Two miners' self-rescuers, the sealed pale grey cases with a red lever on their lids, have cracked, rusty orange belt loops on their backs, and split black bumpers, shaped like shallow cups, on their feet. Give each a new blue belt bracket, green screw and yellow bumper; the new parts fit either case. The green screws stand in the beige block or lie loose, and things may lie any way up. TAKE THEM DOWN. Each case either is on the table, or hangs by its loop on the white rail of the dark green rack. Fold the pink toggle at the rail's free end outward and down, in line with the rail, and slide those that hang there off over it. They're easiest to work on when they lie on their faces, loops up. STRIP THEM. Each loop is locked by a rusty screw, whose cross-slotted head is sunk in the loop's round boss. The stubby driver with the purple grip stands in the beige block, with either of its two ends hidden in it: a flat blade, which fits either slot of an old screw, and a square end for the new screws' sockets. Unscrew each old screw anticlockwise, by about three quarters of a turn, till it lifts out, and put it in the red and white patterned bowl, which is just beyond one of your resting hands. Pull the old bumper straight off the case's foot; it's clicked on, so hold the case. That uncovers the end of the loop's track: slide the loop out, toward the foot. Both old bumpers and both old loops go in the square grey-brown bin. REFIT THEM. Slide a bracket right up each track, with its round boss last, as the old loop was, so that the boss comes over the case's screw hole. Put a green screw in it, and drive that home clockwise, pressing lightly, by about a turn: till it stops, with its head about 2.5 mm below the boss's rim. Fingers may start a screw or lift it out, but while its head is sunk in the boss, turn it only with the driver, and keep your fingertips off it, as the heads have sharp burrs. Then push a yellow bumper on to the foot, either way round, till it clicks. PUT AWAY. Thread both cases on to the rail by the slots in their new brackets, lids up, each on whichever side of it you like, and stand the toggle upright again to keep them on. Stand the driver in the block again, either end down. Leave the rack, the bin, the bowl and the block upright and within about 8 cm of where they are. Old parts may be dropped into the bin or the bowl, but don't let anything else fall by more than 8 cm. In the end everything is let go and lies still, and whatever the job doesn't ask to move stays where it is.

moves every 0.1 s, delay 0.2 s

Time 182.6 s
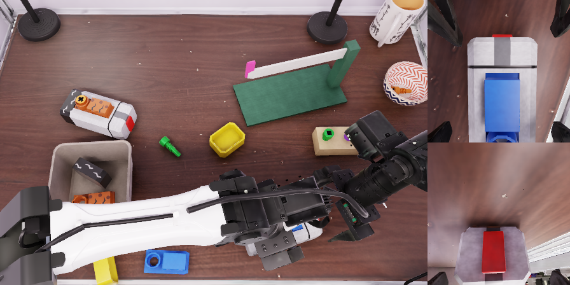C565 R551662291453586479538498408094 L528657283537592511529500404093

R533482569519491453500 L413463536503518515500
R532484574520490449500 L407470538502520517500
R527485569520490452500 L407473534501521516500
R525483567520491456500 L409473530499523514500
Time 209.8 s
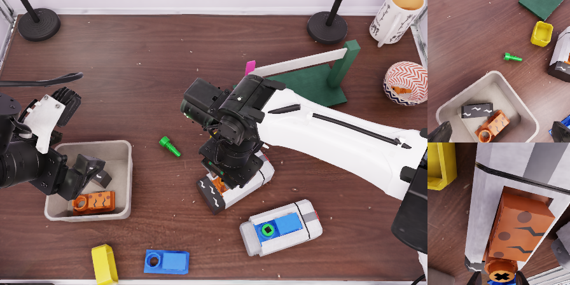C565 R503659305488598488576501434021 L443628307540576551583493445093

R501500500500500500480
R501500500500500500480
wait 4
R502499499499500499490
R503497498
R504493497
R504489496499500498490
R505484496
R505480496
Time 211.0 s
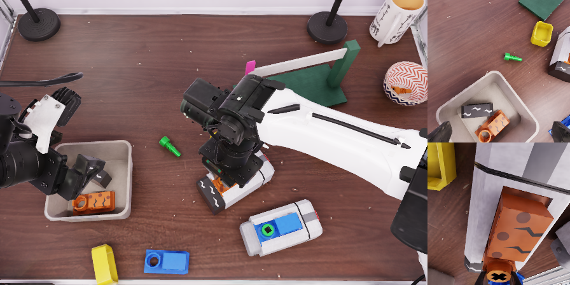C565 R503658305488599488575501434021 L443628307540576551583493445093

R504476498499500499490
R502473499
R501468500
R500465500
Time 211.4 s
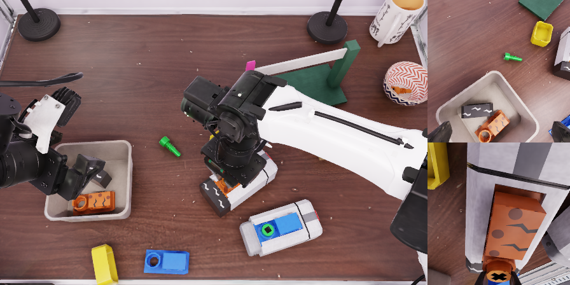C565 R504655304491599486575497434021 L443628307540576551583493445093

R498468501501500502490
R496473502502500502490
R498482500
R500488500
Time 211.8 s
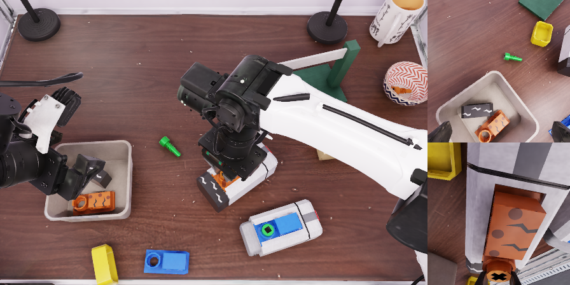C565 R503648305489599487575499434021 L443628307540576551583493445093

R501490500
R501490501
R500490501
R499490502
